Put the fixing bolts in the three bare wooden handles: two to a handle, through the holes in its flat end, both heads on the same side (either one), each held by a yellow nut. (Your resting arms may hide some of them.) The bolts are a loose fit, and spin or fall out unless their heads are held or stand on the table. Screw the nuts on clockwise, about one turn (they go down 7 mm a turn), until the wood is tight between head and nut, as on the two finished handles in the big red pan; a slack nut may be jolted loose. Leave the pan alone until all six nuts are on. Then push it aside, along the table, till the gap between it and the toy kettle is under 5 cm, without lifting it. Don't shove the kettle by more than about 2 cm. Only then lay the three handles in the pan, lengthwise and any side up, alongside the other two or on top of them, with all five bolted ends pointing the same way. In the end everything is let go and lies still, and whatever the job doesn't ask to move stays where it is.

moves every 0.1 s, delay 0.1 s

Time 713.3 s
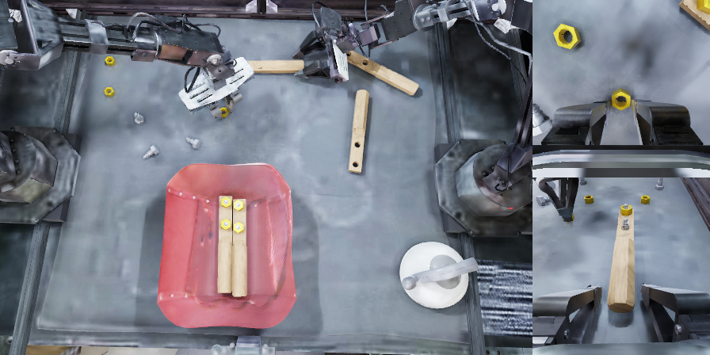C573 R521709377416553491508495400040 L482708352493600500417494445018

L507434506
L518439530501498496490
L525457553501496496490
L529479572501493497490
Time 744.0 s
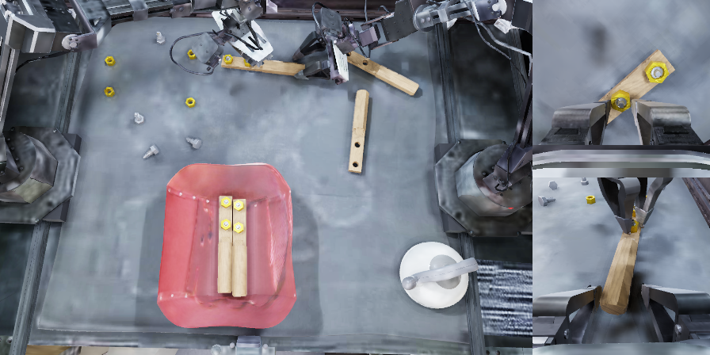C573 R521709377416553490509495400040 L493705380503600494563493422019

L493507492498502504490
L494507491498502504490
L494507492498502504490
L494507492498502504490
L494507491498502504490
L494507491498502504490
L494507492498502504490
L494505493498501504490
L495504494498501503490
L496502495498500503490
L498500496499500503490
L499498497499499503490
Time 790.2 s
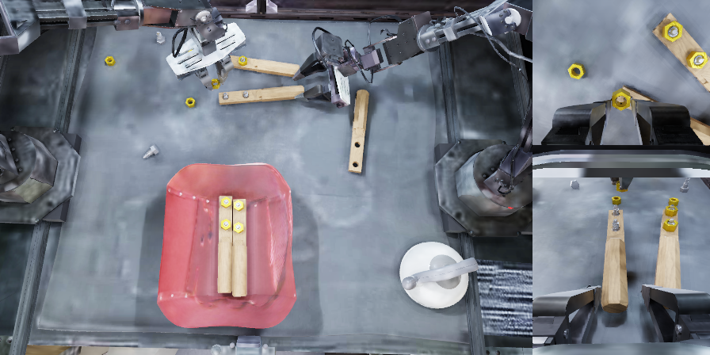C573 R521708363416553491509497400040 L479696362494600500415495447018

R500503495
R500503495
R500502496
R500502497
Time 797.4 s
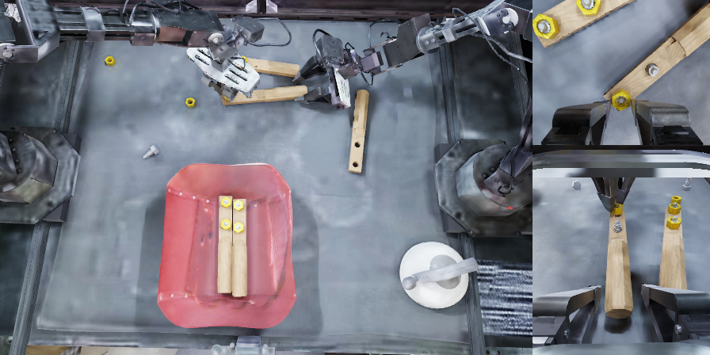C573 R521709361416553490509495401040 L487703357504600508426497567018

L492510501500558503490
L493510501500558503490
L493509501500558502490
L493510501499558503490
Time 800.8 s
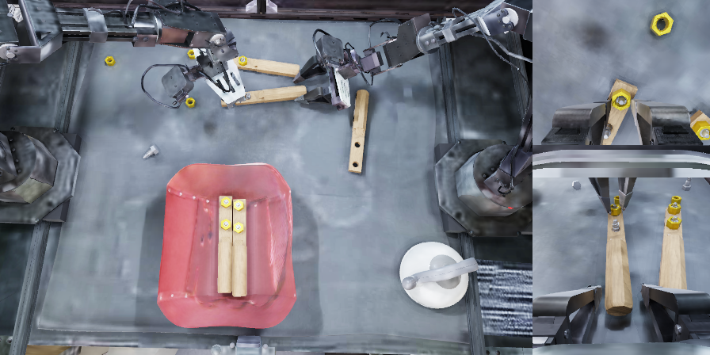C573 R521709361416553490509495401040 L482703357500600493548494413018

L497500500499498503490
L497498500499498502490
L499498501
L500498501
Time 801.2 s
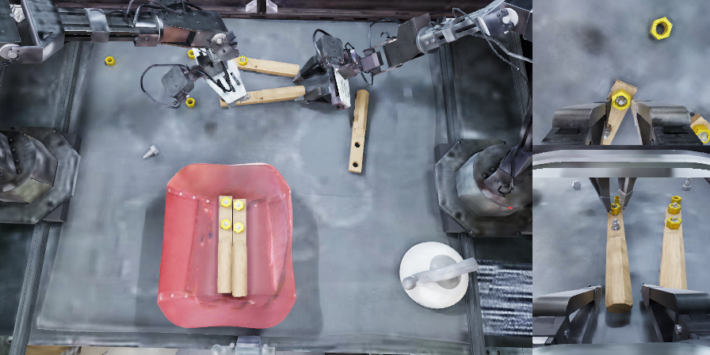C573 R521709361416553490509495401040 L481703357498600492550494414018

L500497501
L500498501
L500498501500499500515
L500498501500499500515
L500498501500500500512
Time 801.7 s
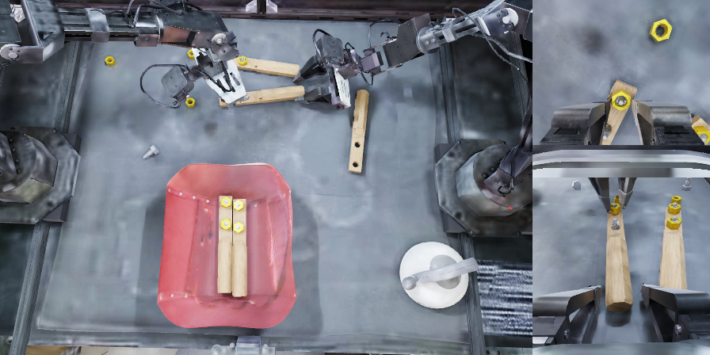C573 R521709361416553490509495401040 L481703357497600492550494414024

L502497502
L502497502
L502497502
L502497502
L501498502
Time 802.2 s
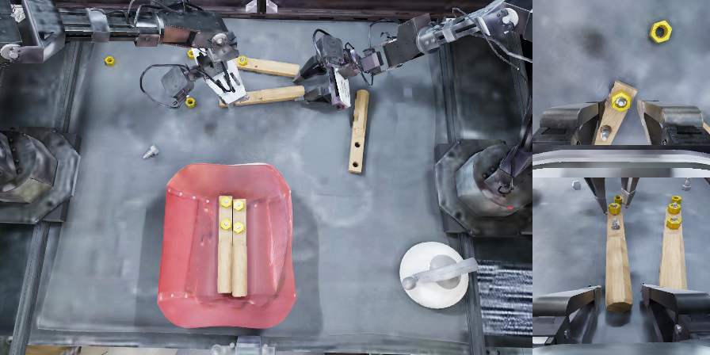C573 R521709361416553490509495401040 L481703357497600492551494414031

L501498502
L500499501500488500500
L500499501500477500500
L500499501501459500500
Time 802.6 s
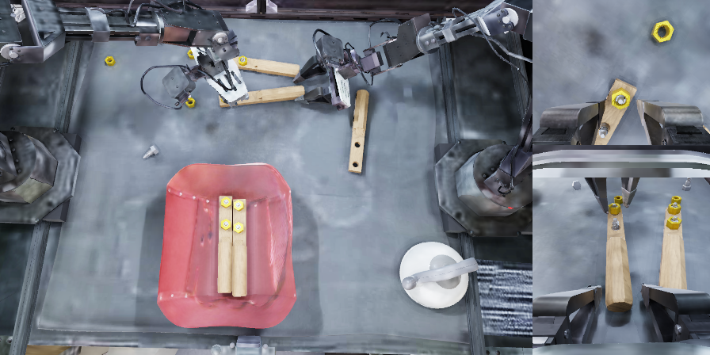C573 R521709361416553490509495401040 L481703357498600492558494419031

L499499500500446500500
L501499499500440499500
L501499499500439499500
L501498499500439499500
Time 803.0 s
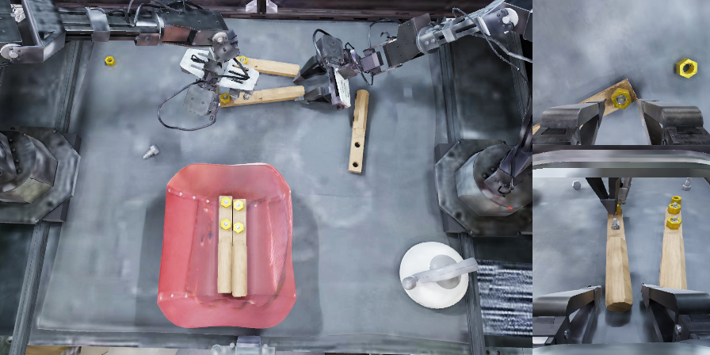C573 R521709361416553490509495401040 L481703355503600492596495473031

L500498499500439499500
L501498499500438499500
L501497499500438499500
L500498499500439499500
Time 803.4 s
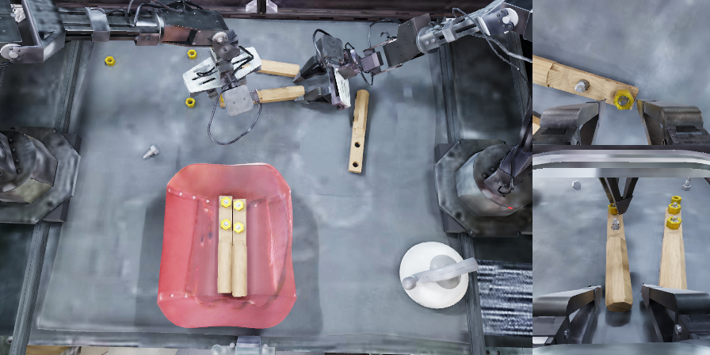C573 R521709361416553490509495401040 L483703354507600497586496550031

L501498500500439499500
L501497500500439499500
L501497501501439499500
L500498501501439499500
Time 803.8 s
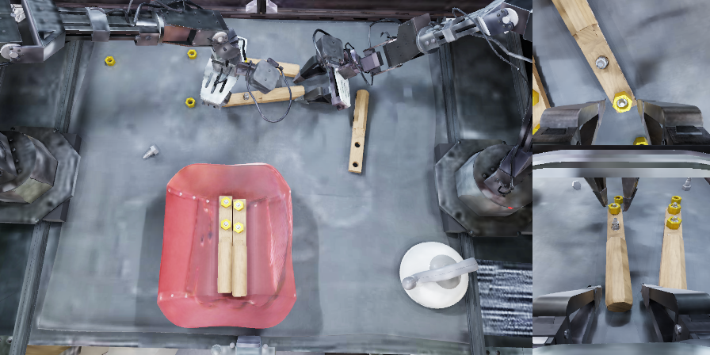C573 R521709361416553490509495401040 L485703354507600502524496597031

L501497501501438499500
L501497501501438499500
L500498502501439499500
L500498502501439499500
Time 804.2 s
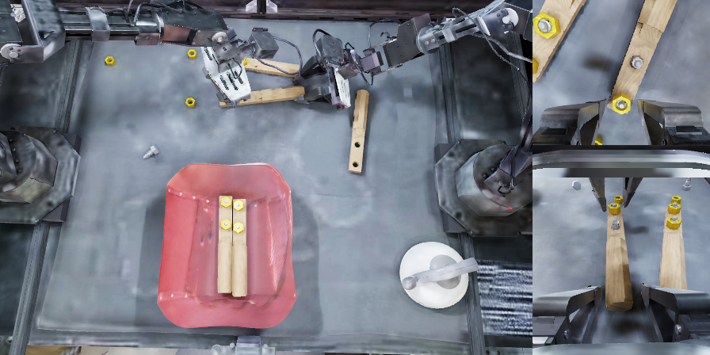C573 R521709361416553490509495401040 L486703356502600506446496584031

L500498501501439499500
L499498501501439500500
L498498500501439500500
L498498500501439500500
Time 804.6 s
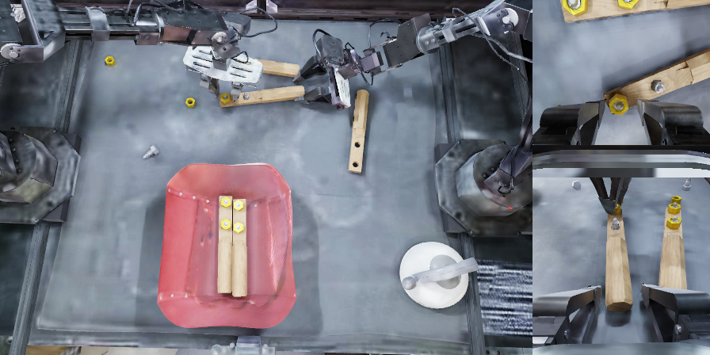C573 R521709361416553490509495401040 L486703358497600506402495520031

L499499500501440500500
L498499500500440500500
L498499499500440500500
L497499499500451500500
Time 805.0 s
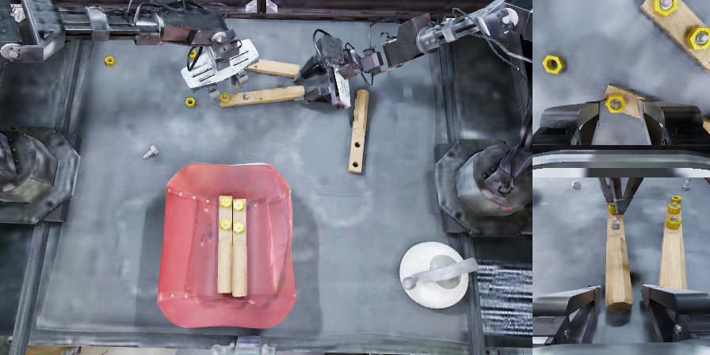C573 R521709361416553490509495401040 L484703360493600502417495444031

L497499499500462500500
L497499499500479501500
L497499498500492501500
L498499499
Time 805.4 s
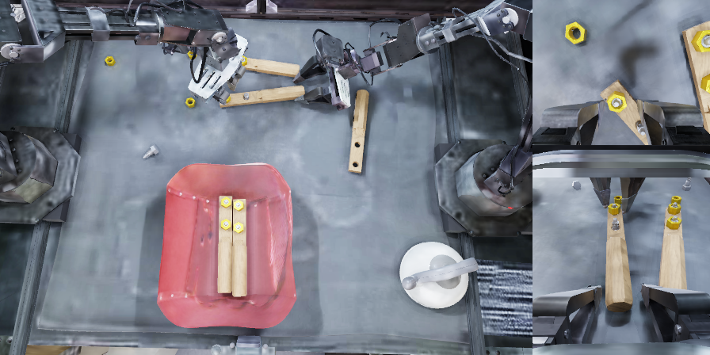C573 R521709361416553490509495401040 L483703360492600498448495415031

hold
L499499499501500500469
L499499499501500500469
L499499499500500500482
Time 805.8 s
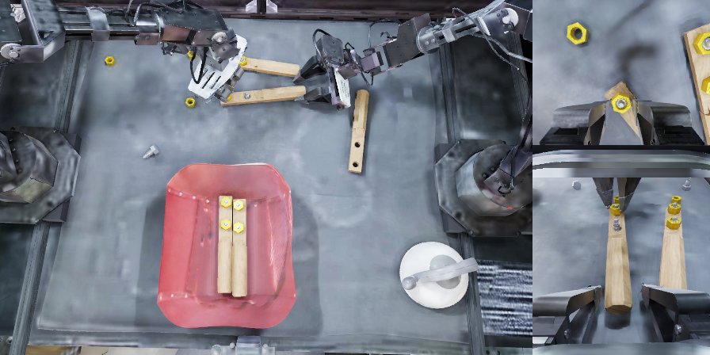C573 R521709361416553490509495401040 L483703360492600499448495415019

L499499498500500500482
L500498499500500500482
L500498499
hold
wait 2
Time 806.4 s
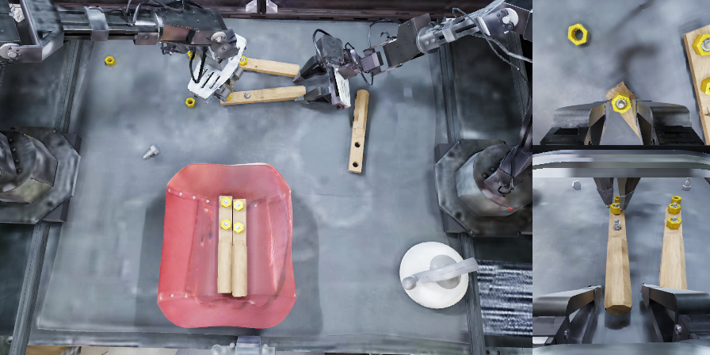C573 R521709361416553490509495401040 L482703360492600499449495414019

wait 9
L500501499500511500490
L500502499500521500490
L500503500500538499490
L500504501500550499490
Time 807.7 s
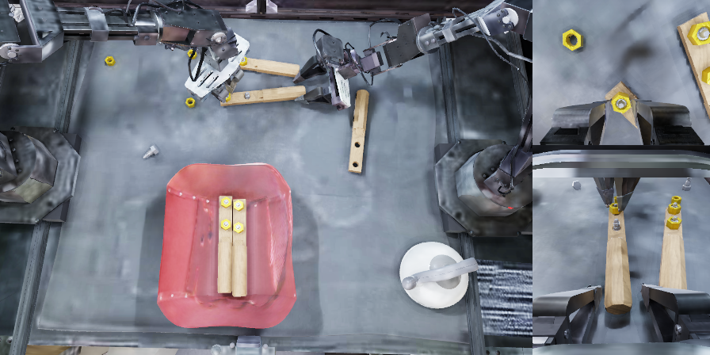C573 R521709361416553490509495401040 L483703359492600500434494425019

L500504501500557499490
L499505500500558500490
L498506500500558500490
L498507500500558500490
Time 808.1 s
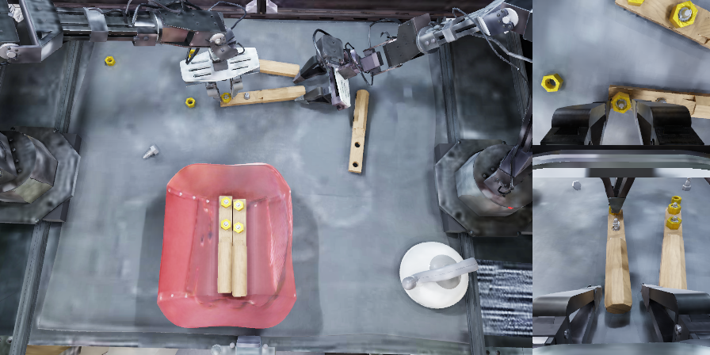C573 R521709361416553490509495401040 L485703359495600505401496489019

L497508500500557501490
L497508500500557501490
L497508500500558501490
L498508500500558501490
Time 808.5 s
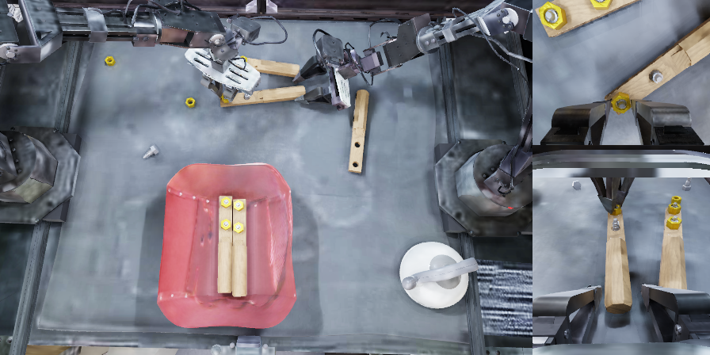C573 R521709361416553490509495401040 L486703357501600508420496560019

L497508500500558501490
L497508501499557501490
L498508501499557501490
L497508501499557502490
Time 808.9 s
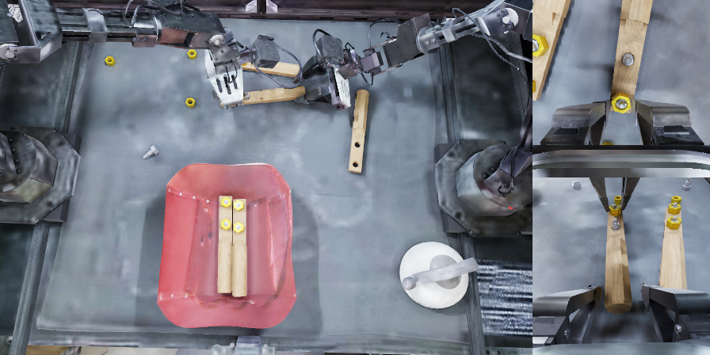C573 R521709361416553490509495401040 L486704355507600506484495599019

L497509501500557502490
L497509501499557502490
L499508500499557501490
L498508500499557501490
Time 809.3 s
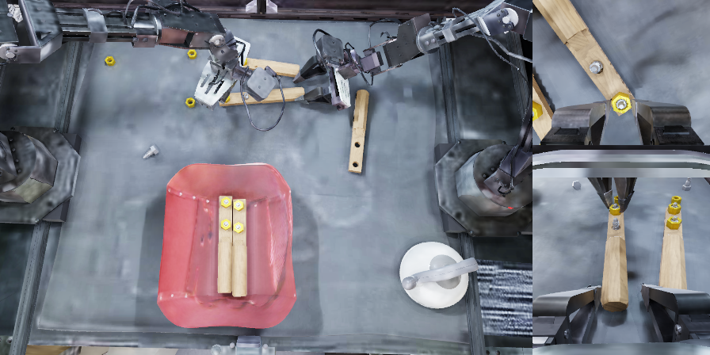C573 R521709361416553490509495401040 L484704354509600501556494583019

L498508500499546501490
R500500502 L498509499499535502490
R500500503 L498508499499520501490
R501500503 L499508499499509501490
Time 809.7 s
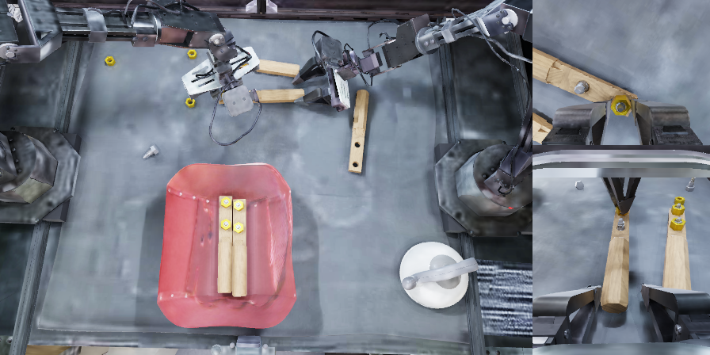C573 R521709360416553489510495401040 L482704354509600497590493542018

R501500503 L498509499499503502490
R501500503 L499509498
R501500503 L499509498
R501501502 L499509498
R501501502 L499508499
R501501502 L498508499
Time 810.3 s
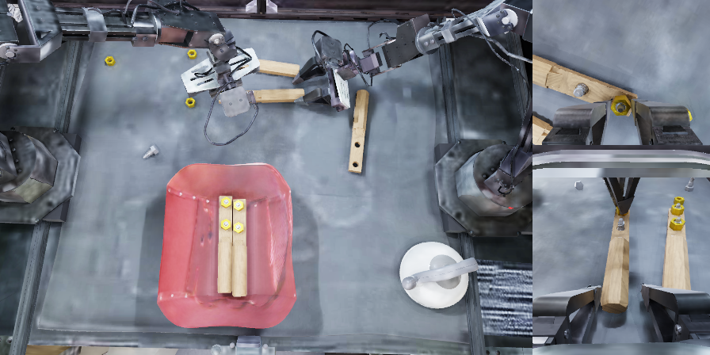C573 R521709360416553489510495401040 L482704354509600497592493538018

L498508498
L498508497
L498508498
L498508498
L498508498
L498508498
L498508498499510501490
L498507499499519502490
L499506498499536502490
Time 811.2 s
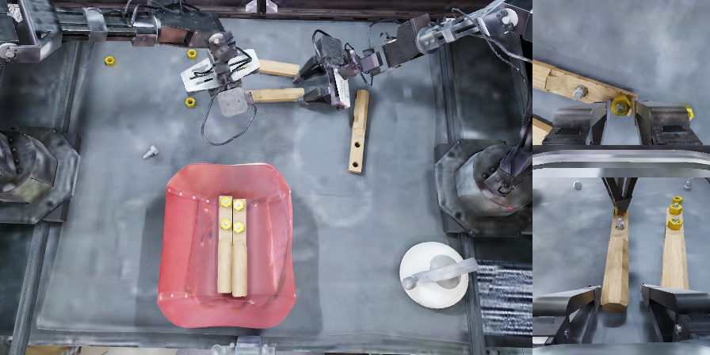C573 R521709361416553489509495401040 L482704355508600496595493531018

L498507498499549502490
L499506499499543501490
R498500497 L499506500499532501485
R497499496 L499505499499517501485
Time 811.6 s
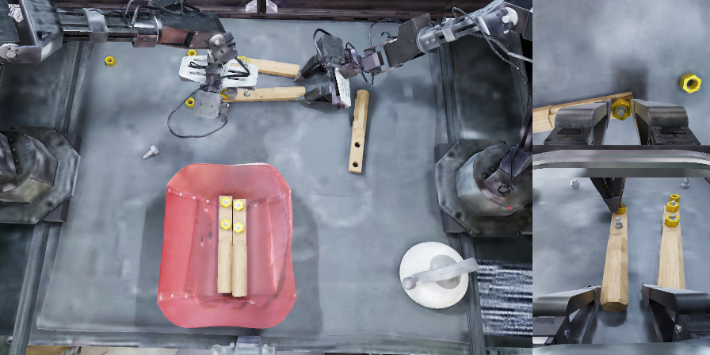C573 R521709362416553490508495400040 L481704355505600493597494475016

R497499496 L498505500499506501486
R497499496 L499505499
R498499498 L499505499
R498499497 L499505499
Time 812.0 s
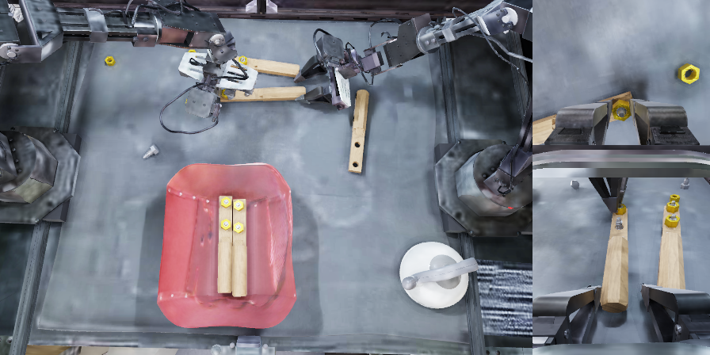C573 R521709362416553490508495400040 L480704355504600492595494469015

R499499498 L499505499
L499505499
L499505499
L499505499
L499505499
L499505499
L499505499
L499505499
L500501500500498501490
L500498500500496501490
L500497500499497501520
L500497501500498500520
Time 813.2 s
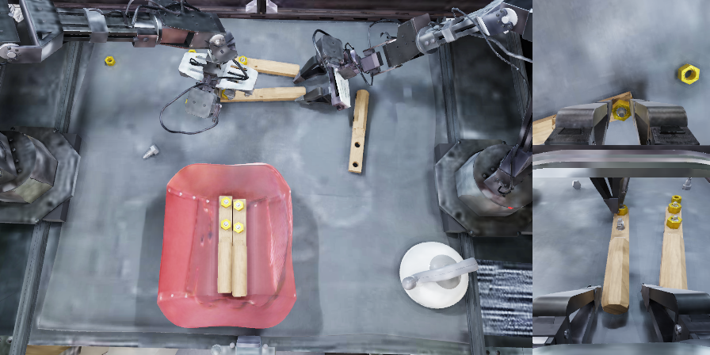C573 R521709361416553490509495401040 L480704355503600492595494470017

L501497501500498500516
L503497502
L503488502
L503479502
